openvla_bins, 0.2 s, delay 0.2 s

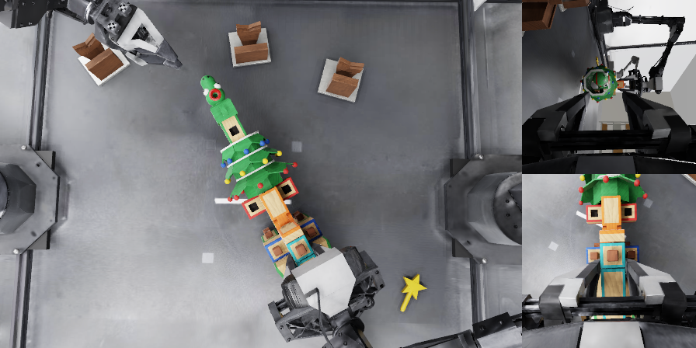R 64 123 557, -29 -44 85, 88 -48 5, 31. L -143 -187 592, 86 51 8, 7 3 -100, 46. Camera 712, 1 -9 -100

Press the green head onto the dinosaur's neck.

128 128 128 128 128 128 0 128 128 128 128 128 128 208
